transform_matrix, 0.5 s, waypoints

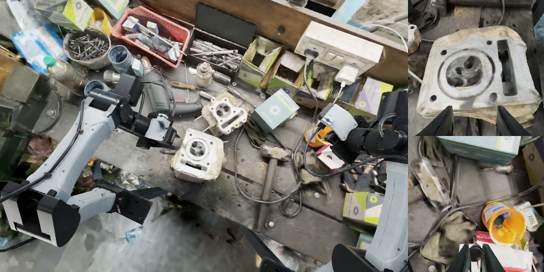R 427 -183 219, 16 25 -95, 96 -28 8, 11. L 246 204 171, 5 -78 -62, -99 -12 8, 33. Camera 184 74 844, 17 8 -98, 42 -91 0
right matrix: 0.244 0.957 0.156 0.427 0.926 -0.278 0.255 -0.183 0.287 0.082 -0.954 0.219; gripper: 0.011
left matrix: 0.141 -0.989 0.047 0.246 -0.614 -0.125 -0.779 0.204 0.777 0.081 -0.625 0.171; gripper: 0.033

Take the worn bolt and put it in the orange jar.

right matrix: 0.406 0.901 0.154 0.483 0.913 -0.407 -0.025 -0.226 0.040 0.151 -0.988 0.143; gripper: 0.000
left matrix: 0.152 -0.988 0.030 0.233 -0.891 -0.150 -0.429 0.332 0.428 0.039 -0.903 0.131; gripper: 0.034
